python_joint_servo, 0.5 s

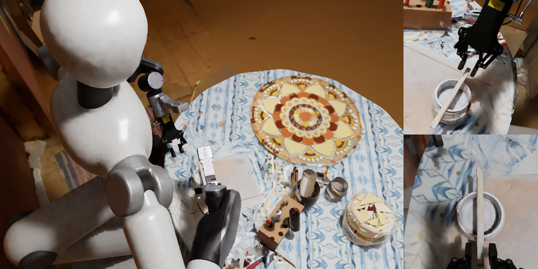R joints -33 71 -7 -135 24 35 27, 219 -145 92, 19 54 -82, 94 -34 0, 21. L joints -8 52 46 -126 -25 42 -38, 197 13 112, -5 -74 -67, -97 -13 22, 27. Camera -46 -569 1208, 27 46 -85, 86 -51 0
right.servo_j([-0.574, 1.235, -0.130, -2.356, 0.425, 0.605, 0.464])
right.gripper.move(0.021)
left.servo_j([-0.141, 0.913, 0.803, -2.199, -0.445, 0.734, -0.663])
left.gripper.move(0.027)

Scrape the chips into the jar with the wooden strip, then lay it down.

right.servo_j([-0.568, 1.219, -0.173, -2.326, 0.389, 0.582, 0.454])
left.gripper.move(0.026)
